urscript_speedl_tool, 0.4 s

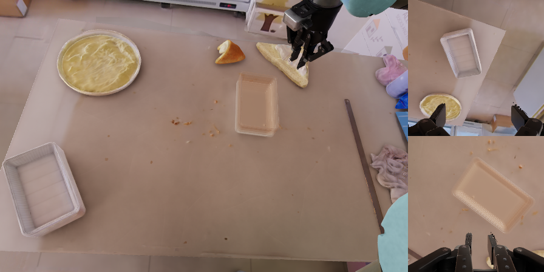R 314 489 463, 13 99 -7, -52 13 85, 24. L -353 324 40, -13 87 47, -96 0 -27, 87. Camera 750, 11 90 42, 99 -13 0

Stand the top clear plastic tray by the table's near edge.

speedl(in_tool([-0.041, 0.200, 0.110, 0.38, 0.36, 0.96]), a=5) # right
rq_move(185) # right
speedl(in_tool([0.000, 0.000, 0.000, 0.00, 0.00, 0.00]), a=5) # left
rq_move(2) # left
